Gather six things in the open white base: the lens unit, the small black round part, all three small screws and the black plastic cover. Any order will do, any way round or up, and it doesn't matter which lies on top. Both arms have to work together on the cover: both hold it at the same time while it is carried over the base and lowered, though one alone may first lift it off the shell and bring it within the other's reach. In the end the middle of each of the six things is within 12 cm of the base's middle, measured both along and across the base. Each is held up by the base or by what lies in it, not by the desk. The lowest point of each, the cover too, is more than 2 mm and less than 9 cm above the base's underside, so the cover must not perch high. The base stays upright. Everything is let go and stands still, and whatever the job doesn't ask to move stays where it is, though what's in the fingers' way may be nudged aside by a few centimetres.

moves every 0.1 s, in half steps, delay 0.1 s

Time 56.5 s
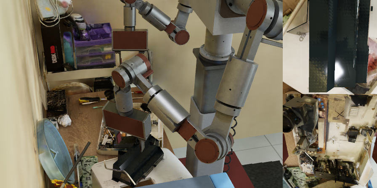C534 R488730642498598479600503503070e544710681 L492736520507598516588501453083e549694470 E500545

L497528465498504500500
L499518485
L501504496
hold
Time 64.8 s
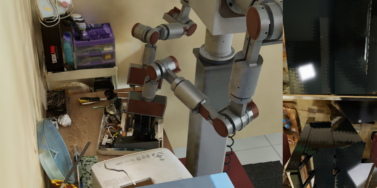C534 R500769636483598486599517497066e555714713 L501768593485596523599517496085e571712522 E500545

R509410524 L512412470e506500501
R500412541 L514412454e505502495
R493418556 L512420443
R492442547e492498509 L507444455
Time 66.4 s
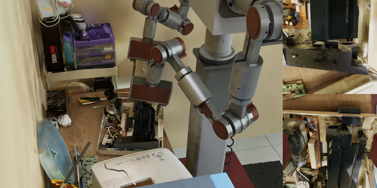C534 R500744648483598486599517497066e552714714 L504744580485596523599517497085e570712519 E500545

hold
hold
hold
hold
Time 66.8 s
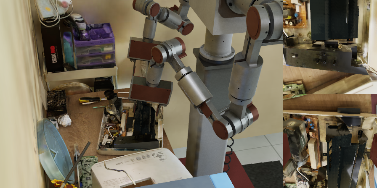C534 R500744648483598486599517497066e552714714 L504744580485596523599517497085e570712519 E500545

done
